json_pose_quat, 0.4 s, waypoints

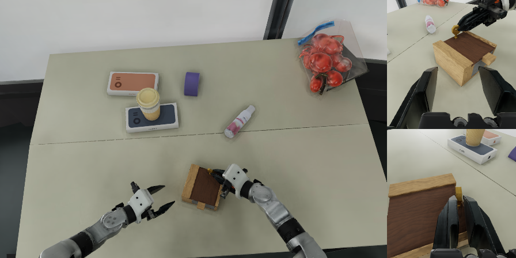R 362 -46 89, 51 79 -33, 84 -54 2, 7. L 286 91 113, 53 -79 -30, -83 -56 -1, 49. Camera 48 -8 1058, 43 3 -90, 3 -100 -2
{"right": {"position": [0.362, -0.046, 0.089], "rotation": [0.270, -0.712, -0.399, -0.510], "gripper": 0.007}, "left": {"position": [0.286, 0.091, 0.113], "rotation": [0.276, 0.710, -0.382, 0.524], "gripper": 0.049}}

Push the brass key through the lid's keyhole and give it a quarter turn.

{"right": {"position": [0.359, -0.043, 0.089], "rotation": [0.196, -0.766, -0.283, -0.542], "gripper": 0.000}, "left": {"rotation": [0.276, 0.709, -0.382, 0.524], "gripper": 0.050}}
